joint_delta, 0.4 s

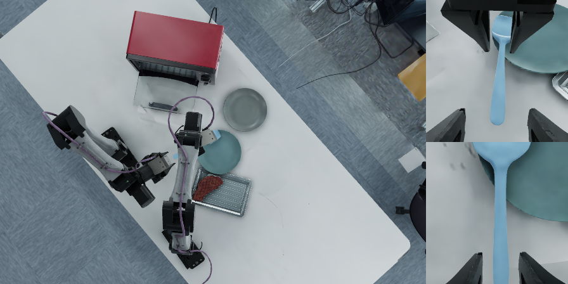R joints 49 120 97 -70 -4 55, 250 70 86, -8 1 -100, -12 -99 0, 25. L joints -84 63 29 -46 -54 -76, 152 77 117, 82 -2 -57, -4 -100 -2, 44. Camera 286 -36 1358, 3 6 -100, 81 -58 0

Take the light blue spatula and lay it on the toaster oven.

R500503495496496501501 L500503500502493498499
